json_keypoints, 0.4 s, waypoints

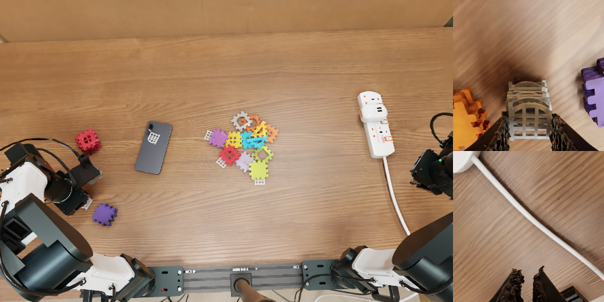R 202 -426 144, -2 1 -100, -67 -75 0, 5. L 214 430 45, -2 0 -100, -68 -73 1, 27. Camera 33 32 908, 33 0 -94, -4 -100 -1
{"right": {"points": [203.5, -427.4, 264.0, 210.1, -416.9, 144.0, 193.2, -435.9, 144.1]}, "left": {"points": [216.4, 429.9, 165.3, 198.4, 412.5, 45.6, 230.4, 447.2, 45.0]}}

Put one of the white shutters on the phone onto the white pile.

{"right": {"points": [203.7, -427.6, 264.0, 210.2, -417.4, 144.0, 193.6, -435.9, 144.1]}, "left": {"points": [214.6, 431.4, 165.6, 201.1, 416.2, 45.6, 228.5, 446.7, 45.6]}}
